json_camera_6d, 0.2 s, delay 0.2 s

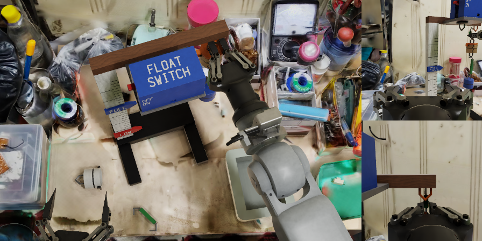R 57 -169 938, -38 -86 34, 93 -35 14, 9. L -191 137 935, 7 -87 48, 100 6 -3, 97. Camera 1148, 0 -36 -93
{"right": {"position": [0.057, -0.169, 0.938], "rotation": [0.004, -0.363, -0.932, 0.927, -0.348, 0.140], "gripper": 0.009}, "left": {"position": [-0.191, 0.137, 0.935], "rotation": [0.003, -0.483, -0.876, 0.998, 0.059, -0.029], "gripper": 0.097}}

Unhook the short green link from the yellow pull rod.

{"right": {"position": [0.059, -0.162, 0.932], "rotation": [0.013, -0.361, -0.932, 0.927, -0.346, 0.147], "gripper": 0.000}, "left": {"position": [-0.191, 0.137, 0.935], "rotation": [0.004, -0.483, -0.876, 0.998, 0.060, -0.028], "gripper": 0.097}}
